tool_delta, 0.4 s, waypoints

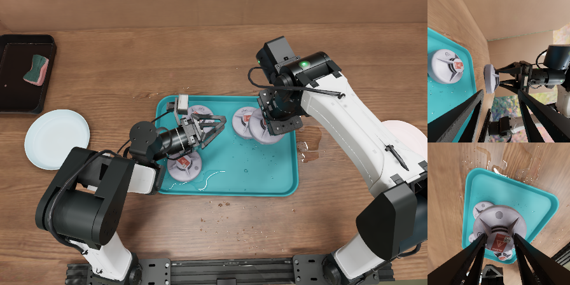R 134 656 283, -6 99 9, 30 10 -95, 46. L 10 649 272, 93 0 37, 5 -99 -13, 54. Camera 809, -1 94 33, 100 1 0

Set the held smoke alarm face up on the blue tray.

R478578549487504488454 L491529416500495498501
